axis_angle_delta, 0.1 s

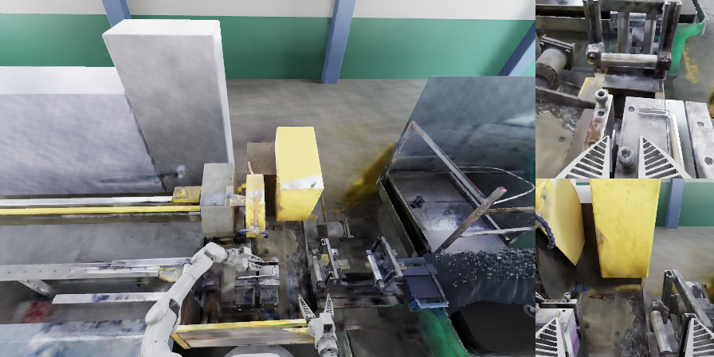R 334 -260 534, 92 0 -38, 0 -100 -1, 119. L 562 -33 383, 8 -76 -64, -99 -10 1, 25. Camera -42 -15 1678, 70 -4 -71, -4 -100 2

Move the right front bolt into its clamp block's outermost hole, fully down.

left position: -0.1 0.0 -0.1; rotation: 0.64 -0.36 -0.68 0.6; gripper: 2.1
